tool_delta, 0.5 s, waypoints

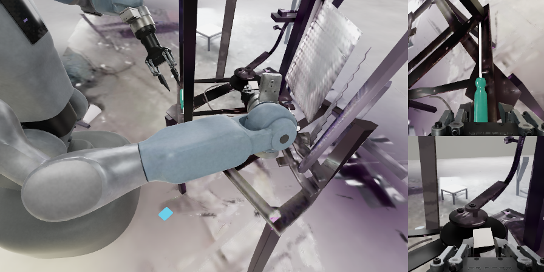R 161 390 568, 11 33 94, 99 1 -12, 29. L -104 410 603, 44 76 -48, -88 47 -7, 40. Camera 1026, 0 74 67, 100 0 0

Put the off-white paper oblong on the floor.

R476478435497501501489 L500500500500500500501
